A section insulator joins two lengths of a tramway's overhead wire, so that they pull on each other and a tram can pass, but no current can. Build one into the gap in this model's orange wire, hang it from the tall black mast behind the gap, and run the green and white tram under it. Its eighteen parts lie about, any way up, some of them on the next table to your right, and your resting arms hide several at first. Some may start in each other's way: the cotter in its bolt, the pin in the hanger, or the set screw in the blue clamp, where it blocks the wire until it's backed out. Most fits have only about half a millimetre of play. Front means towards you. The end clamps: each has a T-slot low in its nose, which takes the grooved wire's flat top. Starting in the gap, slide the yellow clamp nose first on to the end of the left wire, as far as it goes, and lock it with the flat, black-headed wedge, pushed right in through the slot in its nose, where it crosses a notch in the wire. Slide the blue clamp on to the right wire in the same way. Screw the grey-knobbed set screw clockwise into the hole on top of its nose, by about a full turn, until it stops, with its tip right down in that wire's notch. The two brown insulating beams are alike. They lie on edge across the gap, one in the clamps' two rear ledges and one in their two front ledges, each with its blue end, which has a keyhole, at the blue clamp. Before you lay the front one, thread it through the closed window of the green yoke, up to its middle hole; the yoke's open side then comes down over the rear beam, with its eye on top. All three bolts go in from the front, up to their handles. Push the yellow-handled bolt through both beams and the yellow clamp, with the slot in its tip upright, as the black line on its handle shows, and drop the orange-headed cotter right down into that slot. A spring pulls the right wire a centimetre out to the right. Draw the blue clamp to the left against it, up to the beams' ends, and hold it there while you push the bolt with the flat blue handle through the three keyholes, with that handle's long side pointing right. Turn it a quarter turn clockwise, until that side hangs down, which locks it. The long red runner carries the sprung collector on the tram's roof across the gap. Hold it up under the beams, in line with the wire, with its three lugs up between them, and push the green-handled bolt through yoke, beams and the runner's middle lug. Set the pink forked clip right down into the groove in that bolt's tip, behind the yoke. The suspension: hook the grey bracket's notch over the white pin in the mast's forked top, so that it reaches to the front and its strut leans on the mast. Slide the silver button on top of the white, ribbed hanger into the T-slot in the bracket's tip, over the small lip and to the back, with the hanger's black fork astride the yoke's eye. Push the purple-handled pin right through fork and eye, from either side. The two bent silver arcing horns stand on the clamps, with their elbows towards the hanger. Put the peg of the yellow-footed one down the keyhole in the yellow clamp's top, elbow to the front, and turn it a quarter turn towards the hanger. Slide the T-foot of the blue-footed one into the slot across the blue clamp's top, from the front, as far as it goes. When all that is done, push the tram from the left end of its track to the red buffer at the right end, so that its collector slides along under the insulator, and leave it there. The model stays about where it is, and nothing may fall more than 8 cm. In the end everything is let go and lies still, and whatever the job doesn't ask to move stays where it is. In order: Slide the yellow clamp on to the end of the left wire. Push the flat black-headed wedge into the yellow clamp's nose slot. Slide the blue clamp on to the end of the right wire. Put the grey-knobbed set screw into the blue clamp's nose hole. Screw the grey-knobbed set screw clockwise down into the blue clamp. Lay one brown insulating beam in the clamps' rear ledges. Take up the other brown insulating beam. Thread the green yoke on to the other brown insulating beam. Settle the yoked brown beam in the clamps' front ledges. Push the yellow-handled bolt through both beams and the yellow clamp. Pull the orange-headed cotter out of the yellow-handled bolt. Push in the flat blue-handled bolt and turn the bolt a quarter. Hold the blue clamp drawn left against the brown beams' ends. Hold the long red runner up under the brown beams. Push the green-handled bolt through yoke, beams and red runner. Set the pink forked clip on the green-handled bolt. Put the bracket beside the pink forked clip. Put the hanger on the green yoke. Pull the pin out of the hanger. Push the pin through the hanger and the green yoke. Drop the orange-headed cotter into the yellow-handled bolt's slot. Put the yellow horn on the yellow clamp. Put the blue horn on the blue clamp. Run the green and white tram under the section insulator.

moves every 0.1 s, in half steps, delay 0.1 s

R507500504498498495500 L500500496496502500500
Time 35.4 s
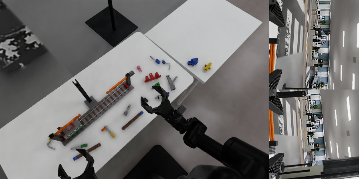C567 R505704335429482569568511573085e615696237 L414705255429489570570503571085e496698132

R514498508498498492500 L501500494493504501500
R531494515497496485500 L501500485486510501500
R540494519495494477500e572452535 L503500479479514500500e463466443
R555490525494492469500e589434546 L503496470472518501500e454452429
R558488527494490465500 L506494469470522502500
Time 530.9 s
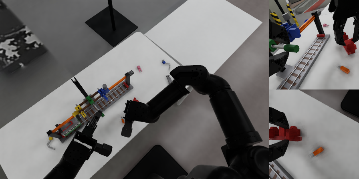C567 R491752318503597525403497526027e558645316 L446723307516561578449572454017e427621198

R501458503
R499462502
R501472503
R501486503
R501494503
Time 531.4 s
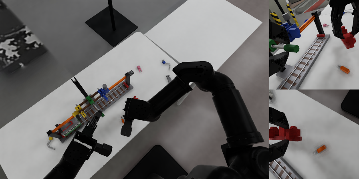C567 R491745318503597525403496526027e559641317 L446723307516561578449572454017e427621198

hold
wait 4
R507486499
R511474497
R516452493
R523434487
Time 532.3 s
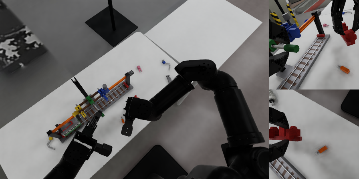C567 R493742318503597525404497526027e561639318 L446723307516561578449572454017e427621198

R540430494499502497490
R552436501497506496490
R564464517494510494490
R567486523492512493490
R558500523494512494490
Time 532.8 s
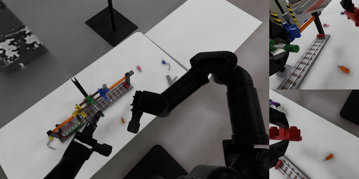C567 R505727318508597521405501532027e573631320 L446723307516561578449572454017e427621198

R556508519491512495490
R565516520489516494490
R571518525489518494490
R570520518487518495490
R572522514484522496490
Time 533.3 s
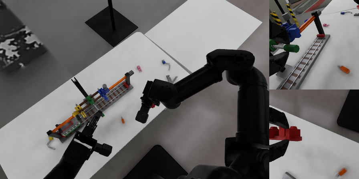C567 R520730323514598511410508543027e587631320 L446723307516561578449572454017e427621198

R565520511486520497490
R564520503484522500490
R566520495480526503490
R546514500486518501490
R536514492486518504490
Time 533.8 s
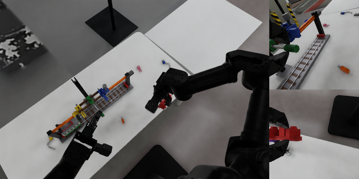C567 R537734324515599494420516558027e602633316 L446723307516561578449572454017e427621198

R539516483480524507490
R544520478478530511490
R533516477479530514490
R524514472478528515490
R517512473478528515490
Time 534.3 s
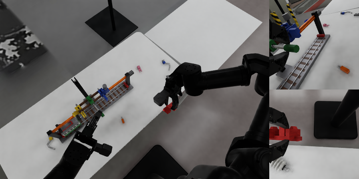C567 R545738319503596474433521571027e614635311 L446723307516561578449572454017e427621198

R506510473480526516490
R498508474481526517490
R494506474480528519490
R491506475480528519490
R485504478482526520490
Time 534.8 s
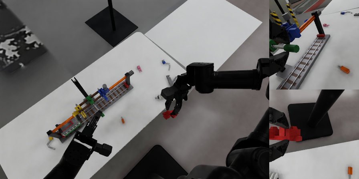C567 R544739311479588458448526581027e623637305 L446723307516561578449572454017e427621198

R481502476482526520490
R479500480482526520490
R476500482482526520490
R471498486482526520490
R471496486482526520490
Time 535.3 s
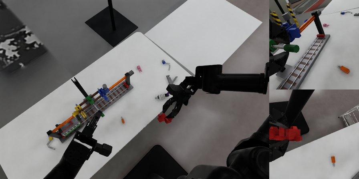C567 R537738306452574453462531587027e628637302 L446723307516561578449572454017e427621198

R471494491482526520490
R470494493482528520490
R470494497485526519490
R477496496487520516490
R480498498490516510490
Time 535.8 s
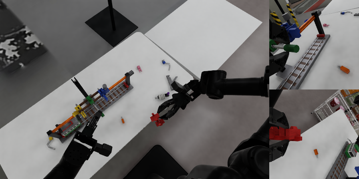C567 R527734305429556458477538590027e629638301 L446723307516561578449572454017e427621198

R490500497493508505490
R492500498495506504490
R488498500494508506490
R488498498494508506490
R489500499494508506490
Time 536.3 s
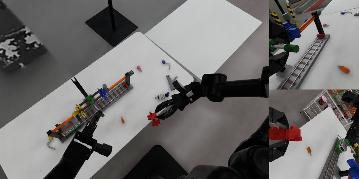C567 R524733305422549461482541589027e628639301 L446723307516561578449572454017e427621198

R488500500494508506490
R491500500494508506490
R496502498496504503490
R502506496
R501504498
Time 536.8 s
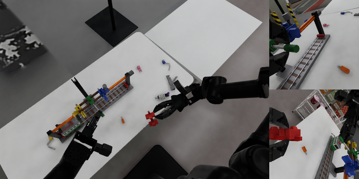C567 R521732305417543464485544589027e627640302 L446723307516561578449572454017e427621198

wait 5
R484494505492512510490
R466486511486522517490
R465488510482526520490
R465486513482526520490
R468490512482526520490
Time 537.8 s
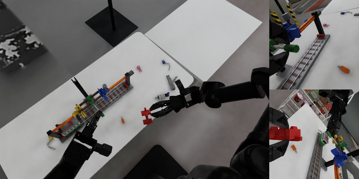C567 R514728308408529474493551586027e623642304 L446723307516561578449572454017e427621198

R467490514482526520490
R467494514481524517490
R466492516480524516490
R466492516479524518490
R466490516480524521490
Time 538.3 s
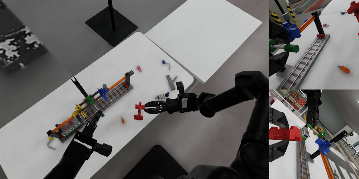C567 R506726314401511495503565576027e615649308 L446723307516561578449572454017e427621198

R466494516479524518490
R465496515477524517490
R465496515477524517490
R463500514477524517490
R463504514475524516490
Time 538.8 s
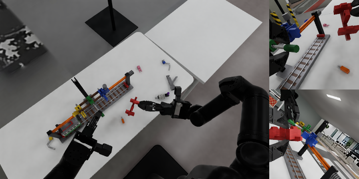C567 R498725320402497517508579560027e606659309 L446723307516561578449572454017e427621198

R460506510472522517490
R458510506472522517490
R456512505472522514490
R453518499471520511490
R452518496471520511490
